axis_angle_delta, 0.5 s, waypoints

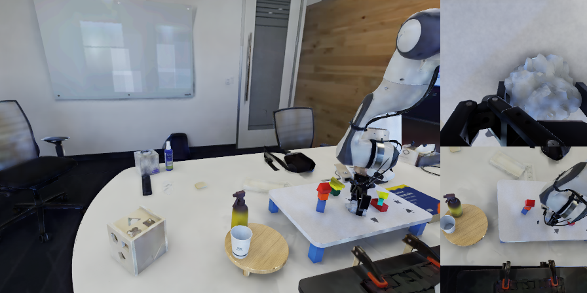R 454 -177 109, -2 3 -100, 85 -52 -3, 77. Camera -146 612 662, 90 -28 -34, -29 -96 3

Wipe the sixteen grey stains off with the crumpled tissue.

position: -3.6 -1.8 0.0; rotation: -0.15 0.96 -0.25 1.5; gripper: 3.7
